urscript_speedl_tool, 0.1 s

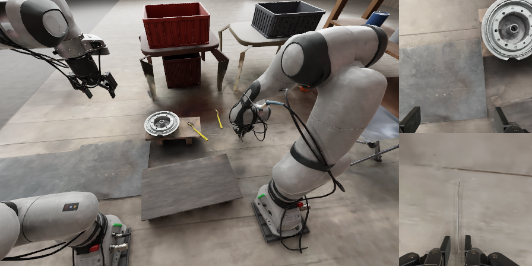R 272 800 631, 1 100 -1, 98 -1 19, 22. L -389 396 504, 0 100 1, 100 0 1, 89. Camera 821, 0 78 63, 100 0 0

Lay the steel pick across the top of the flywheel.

speedl(in_tool([0.001, 0.004, 0.019, 0.00, 0.00, 0.00]), a=5) # right
rq_move(193) # right
speedl(in_tool([0.000, 0.000, 0.000, 0.00, 0.00, 0.00]), a=5) # left
rq_move(0) # left
